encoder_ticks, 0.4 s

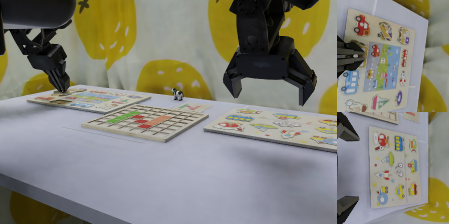R joints 39 -27 -22 -145 -64 70 -33, 251 -306 87, 50 0 -87, 0 -100 0, 106. L joints 27 18 14 -136 62 70 45, 295 284 57, 50 8 -86, 17 -98 2, 7. Camera -329 -446 218, 83 50 -25, 52 -85 0
2494,1743,1795,402,1317,2848,1674,106,2354,2256,2204,496,2757,2850,2556,7

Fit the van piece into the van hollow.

2494,1743,1795,402,1317,2848,1674,106,2370,2258,2223,484,2755,2860,2551,0
